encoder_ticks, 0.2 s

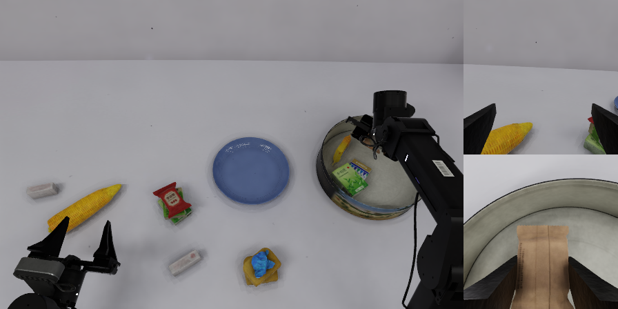R joints -2 115 92 -35 15 30, 503 -354 69, 51 -25 -82, -55 -83 -9, 41. L joints -1 1 1 0 6 -5, 239 284 142, 99 -11 1, -11 -99 9, 88. Camera 16 -1 788, 52 1 -86, 2 -100 0
2030,3355,3092,1654,2213,2392,41,2041,2062,2059,2051,2114,1992,88

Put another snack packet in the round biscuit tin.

2023,3360,3068,1685,2202,2392,37,2041,2062,2059,2051,2114,1992,88
